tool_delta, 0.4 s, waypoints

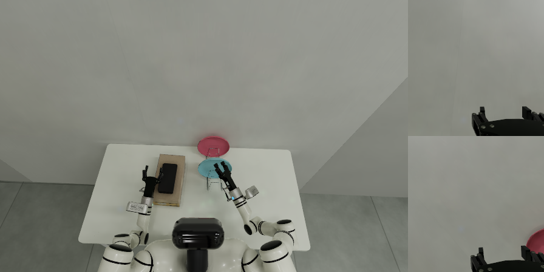R 100 1046 545, -47 -29 83, 52 67 53, 67. L -232 1062 526, 15 -39 91, 98 -2 -18, 67. Camera 1300, 2 82 57, 100 -2 0

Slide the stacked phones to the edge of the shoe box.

R426457452492468546500
